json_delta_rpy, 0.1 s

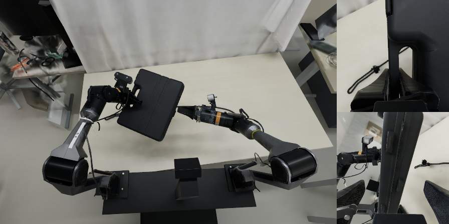R 245 -47 282, 35 93 -13, 36 -26 -90, 100. L 339 181 260, 44 -28 -85, -46 -88 5, 14. Camera -102 25 956, 45 -1 -89, -5 -100 -1

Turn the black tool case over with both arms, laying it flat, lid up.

{"right": {"position": {"x": -0.7, "y": 1.6, "z": -1.9}, "rotation": {"roll": 0.1, "pitch": 1.1, "yaw": 0.6}}, "left": {"position": {"x": 0.3, "y": -0.2, "z": 0.0}, "grip": 0.00}}
